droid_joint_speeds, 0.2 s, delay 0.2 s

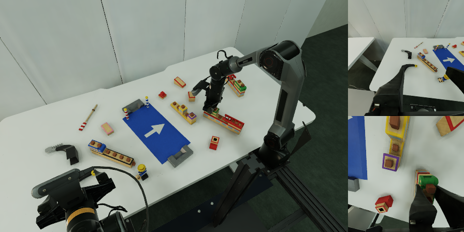R joints 10 105 -56 -2 43 -15, 306 -258 62, 0 0 -100, 44 -90 -1, 31. L joints 0 0 -28 6 63 -3, 112 329 288, 86 9 -51, 8 -100 -4, 100. Camera -179 207 804, 55 -30 -78, -48 -88 0

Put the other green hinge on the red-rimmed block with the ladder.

[0.00, 0.02, -0.02, 0.00, 0.00, 0.00, 1.00, 0.00, 0.00, 0.00, 0.00, 0.00, 0.00, 0.00]
